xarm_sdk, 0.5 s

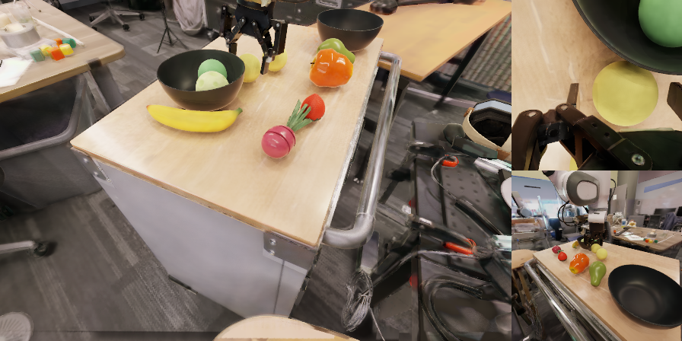R 622 -24 33, 9 18 -98, 98 -19 5, 83. Camera 389 460 294, 27 -60 -75, -92 -40 -1
arm.set_servo_cartesian([622.3, -23.7, 33.3, 176.8, -11.1, 79.7])
arm.set_gripper_position(802)

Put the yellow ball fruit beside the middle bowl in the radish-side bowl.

arm.set_servo_cartesian([623.1, -23.2, 21.1, 176.9, -11.0, 79.7])
arm.set_gripper_position(413)
